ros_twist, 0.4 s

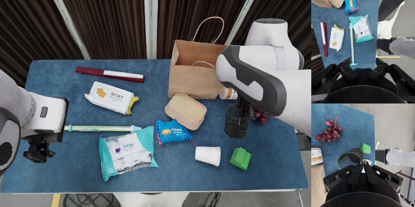R 421 -312 189, -46 -6 -89, -89 6 45, 6. L 328 252 316, 0 2 -100, -100 1 0, 85. Camera 190 -12 869, 39 -1 -92, 0 -100 1

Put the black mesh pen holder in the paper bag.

right_twist: {linear: {x: 0.071, y: -0.013, z: 0.141}, angular: {x: -0.26, y: -0.23, z: -0.60}}
right_gripper: {position: 0.000}
left_twist: {linear: {x: 0.000, y: 0.000, z: 0.000}, angular: {x: 0.00, y: 0.00, z: 0.00}}
left_gripper: {position: 0.085}
